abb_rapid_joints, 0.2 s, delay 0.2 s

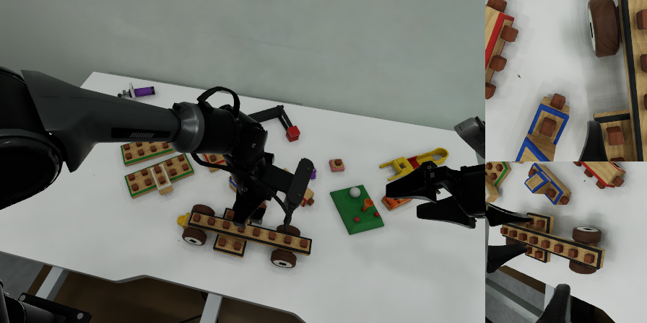R joints -14 95 -52 47 64 -45, 288 -234 225, 13 63 -77, 9 -78 -62, 86. L joints -41 118 -74 -10 43 65, 279 -4 124, 1 -19 -98, -98 19 -4, 45. Camera 21 -22 643, 56 12 -82, 21 -98 0
T_ROB_R: MoveAbsJ [-13.9,94.9,-51.8,46.7,63.8,-45.2], vmax, fine, tool0;
T_ROB_R: g_MoveTo 86.0;
T_ROB_L: MoveAbsJ [-41.0,117.5,-73.9,-10.2,43.1,64.8], vmax, fine, tool0;
T_ROB_L: g_MoveTo 45.2;

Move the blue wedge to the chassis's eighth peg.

T_ROB_R: g_MoveTo 86.3;
T_ROB_L: MoveAbsJ [-42.9,124.5,-88.7,8.8,58.0,63.6], vmax, fine, tool0;
T_ROB_L: g_MoveTo 46.3;
